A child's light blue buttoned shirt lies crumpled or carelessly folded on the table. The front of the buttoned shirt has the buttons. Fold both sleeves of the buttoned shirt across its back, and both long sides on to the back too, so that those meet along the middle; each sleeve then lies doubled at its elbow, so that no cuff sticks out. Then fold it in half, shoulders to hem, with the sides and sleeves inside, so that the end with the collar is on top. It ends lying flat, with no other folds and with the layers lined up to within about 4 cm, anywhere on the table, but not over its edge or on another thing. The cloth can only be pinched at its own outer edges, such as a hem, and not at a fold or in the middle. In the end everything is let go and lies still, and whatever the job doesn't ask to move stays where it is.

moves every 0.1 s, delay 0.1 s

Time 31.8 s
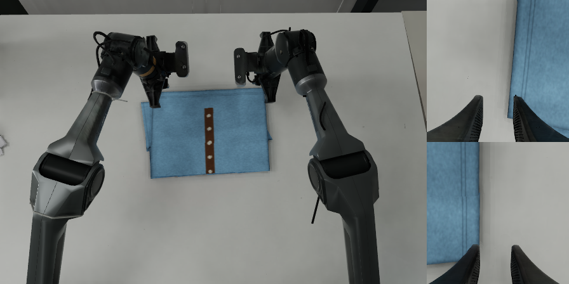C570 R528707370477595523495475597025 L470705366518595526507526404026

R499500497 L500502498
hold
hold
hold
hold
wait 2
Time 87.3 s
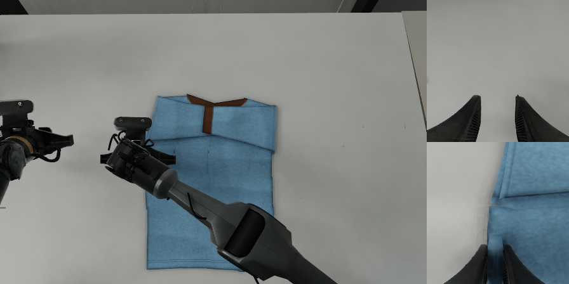C570 R459714318492595530600509497012 L407692325485584553599510512029

R523442503501504507490
R532450504501502509490
R539459504501501511490
R542474504502500516490
R543484504503500520490
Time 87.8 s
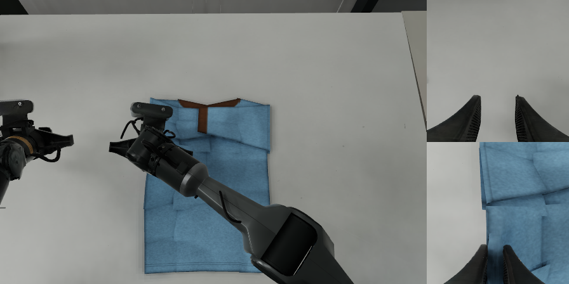C570 R471694316481593530597523492012 L407692325485584553599510512029

R544499504504500522490
R545509504504501522490
R543522503504501516490
R542530503504501511490
R523533506506501505490
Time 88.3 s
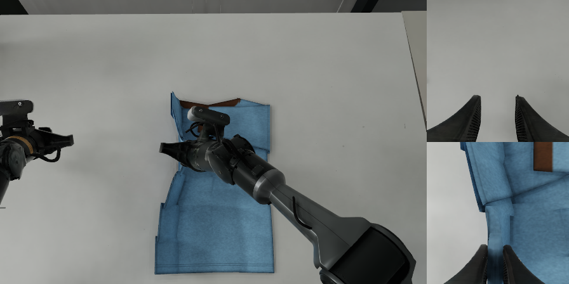C570 R490700315459585532588546492012 L407692325485584553599510512029

R506532510507501501490
R497524510505501500490
R496521505
R499515501501500498523 L507500506499501499500
R501510500501500498523 L514500511499502498500
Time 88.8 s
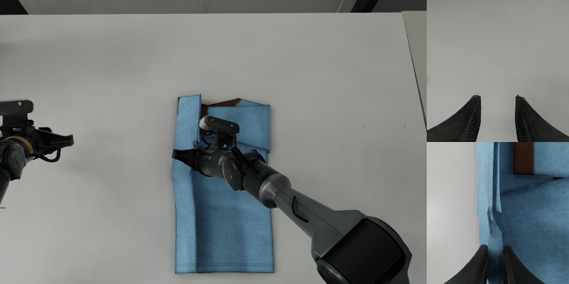C570 R490708316457583536587548492017 L407691326485583553599509512029

R502506501500500499517 L533502522497504496500
R502505502 L549506528494505494500
R503497500 L563509530491505493500
R504490497 L569510528491505494500
R516477501502500499500 L572512523490504495500
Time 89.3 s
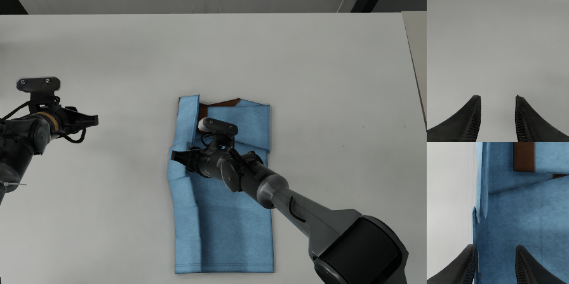C570 R490708316458583536588548493033 L427690339495586551600503505029

R527465505503500499500 L573514518490504495500
R546472517505502496500 L574515512490503496500
R559484527506504493500 L575516507491503497500
R568493530506504490500 L576517501491503499500
R571495528506504489500 L575517496491503499500
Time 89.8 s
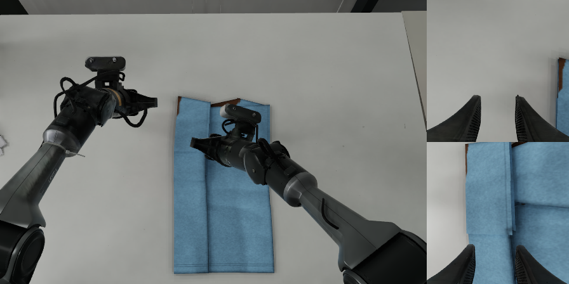C570 R507698323463582543589545491033 L459693346504590543600497499029

R572494523506504489500 L575518490492502500500
R573493520506504489500 L574519485492502500500
R574493516505504488500 L572520480493501501500
R575493512505503487500 L571520476493501502500
R575493507504504487500 L568521470493501502500
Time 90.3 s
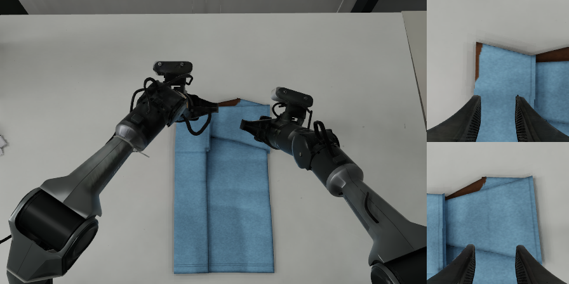C570 R536696332478582552593533487033 L492699342507593536600495495029

R576493503503504487500 L567522466494501503500
R576494498502504487500 L564522461494500503500
R576494494502504487500 L561522458495500503500
R575494489501504486500 L555521455496500503500
R574494486500505486500 L548520456496499503500
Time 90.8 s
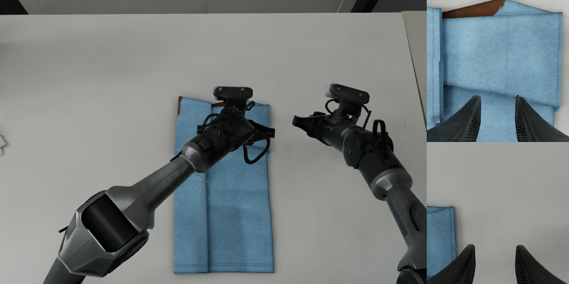C570 R567693332496582556596518481033 L520706327507595531600495493029

R569494482499505487500 L537518461497499504500
R564495479498504488500 L528516466497499504500
R553496479498503489500 L517513476498499504500
R544497481498503491500 L509510483499499503500
R530498485498502493500 L502508491499499503500
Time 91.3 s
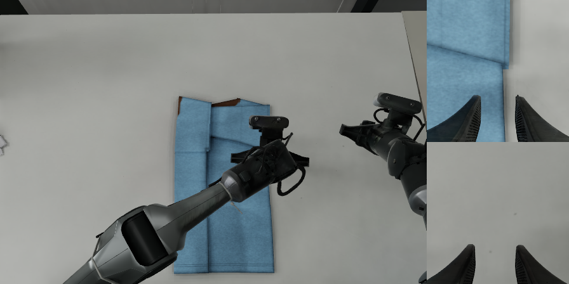C570 R589690326510582556597505474033 L533710315506595530600496493029

R521499489498501495500 L498506496499499503500
R512500492498500497500 L496506497499500503500
R507500495 L495506497499500503500
R504500496 L496506497499500503500
R503500496 L495507497499500503500
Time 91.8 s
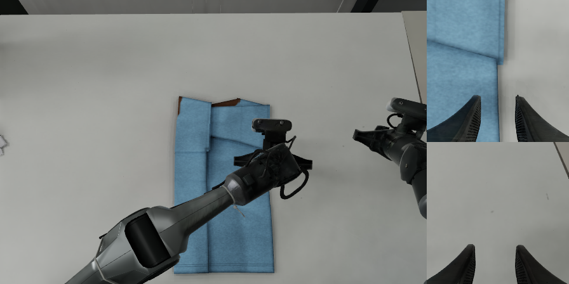C570 R595690323515583554596500473033 L534710314506595530600496494029

R503500497 L496506497499500503500
R503500497 L497505497
R503500497 L498504498
R502500498 L499502499
hold
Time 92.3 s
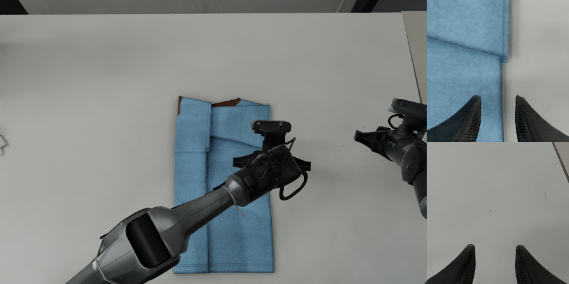C570 R596690323515583554596500473033 L533711314504596529600498494029

hold
hold
L502507502500497500500
L503514504500495500500
L503520505500495501500
L502523504500496502500
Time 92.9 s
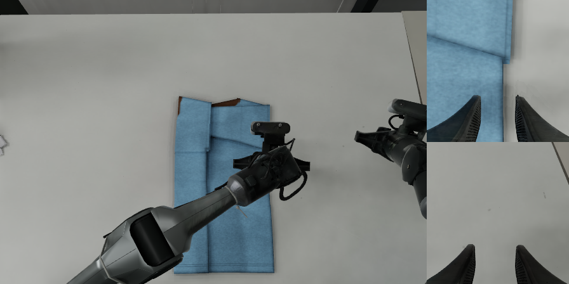C570 R596690323515583554596500473033 L533715314502596529600499497029

L502517503
L502511502501499501500
L503502501
L503500501
L503500501501500499471
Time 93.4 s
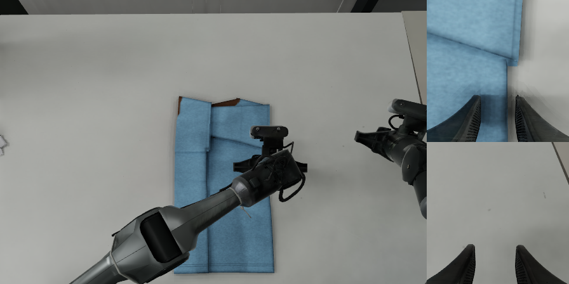C570 R596690323515583554596500473033 L533721315498596529600502499029

L503500501500500499471
L502501501500500500485
L501500502500500500489
L500500501500500499489
L500500501500501500489
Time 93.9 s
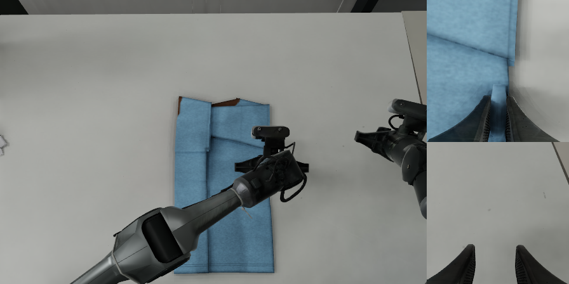C570 R596690323515583554596500473033 L534721315498595530600502499012

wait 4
L501494499500500498490
L502487499500500497490
L500470499500500494490
L500453498499500491490
L493441500500500489490
L485437503500500488490
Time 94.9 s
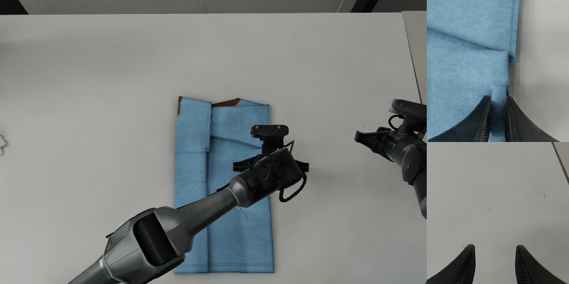C570 R596690323515583554596500473033 L533711313503596528600498499011

L473444504501500486490
L466451504501500483490
L460464504501500479490
L457475504501500476490
L456491504502499476490
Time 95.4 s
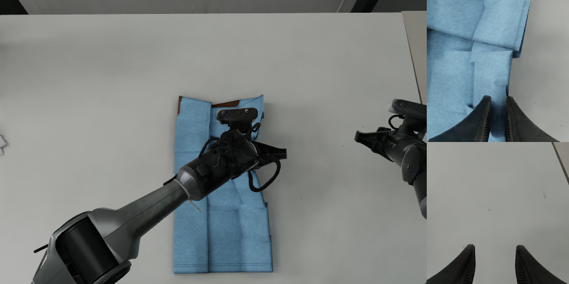C570 R596690323515583554596500473033 L516695314522594527597478500011

L457502505503499477490
L461515504503499483490
L463524504503499488490
L482526507504499493490
L498527510506498496490
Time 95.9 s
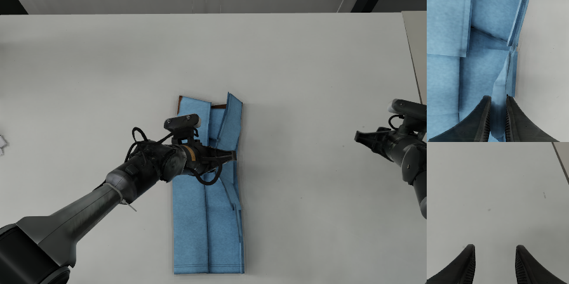C570 R596690323515583554596500473033 L499704313540588525591459500011

L507519509505498498490
L508516504503498499490
R496500507499495499500 L505510499501499500523
R492500514497490497500 L503506498500500500523
R479502531494477495500 L501505498500500500517
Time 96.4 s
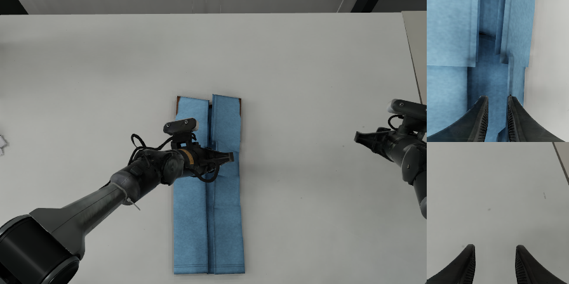C570 R596690323515583553597498476033 L501709315540587530591458500024

R467504546491468493500
R453507553491459493495 L501491500
R446509553491455493495 L501482499502498497500
R441512548492453494494 L497473503503504499500
R437513545494452495500 L493467505504511502500
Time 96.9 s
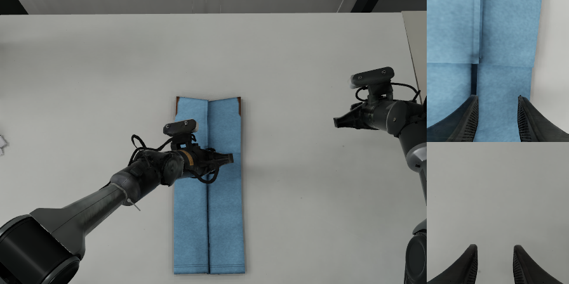C570 R580693344496589546594488532028 L501707315541586530590457500033

R433515538496452497500 L496475521509525507494
R431515534498451498500 L499484539514534511494
R428516527500451499495 L499493549518541512494
R427516523501451500495 L497501548517542513500
R426516516503451502500 L492504545517544512500
